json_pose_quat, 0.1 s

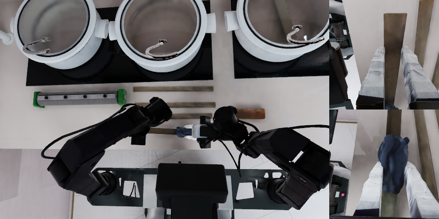R 191 7 50, 2 87 -50, 100 0 3, 28. L 196 178 73, 1 23 -97, 100 -3 0, 21. Camera 149 -2 851, 15 11 -98, 2 -99 -11
{"right": {"position": [0.191, 0.007, 0.050], "rotation": [0.346, -0.607, -0.615, -0.364], "gripper": 0.028}, "left": {"position": [0.196, 0.178, 0.073], "rotation": [0.080, -0.713, -0.691, -0.083], "gripper": 0.021}}

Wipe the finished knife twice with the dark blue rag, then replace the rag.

{"right": {"position": [0.187, -0.056, 0.026], "rotation": [0.341, -0.623, -0.611, -0.349], "gripper": 0.000}, "left": {"position": [0.196, 0.179, 0.073], "gripper": 0.000}}
